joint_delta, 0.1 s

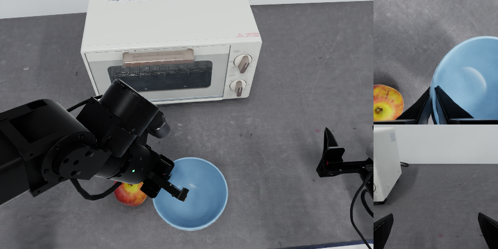R joints 5 0 0 -7 6 1, 243 -302 131, 99 -3 -15, -3 -100 -1, 92. L joints -49 75 57 -45 7 -6, 193 51 134, 20 -44 -87, -71 -68 18, 5. Camera -38 38 605, 57 -6 -82, -11 -99 0

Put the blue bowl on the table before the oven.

L557372421460483460495
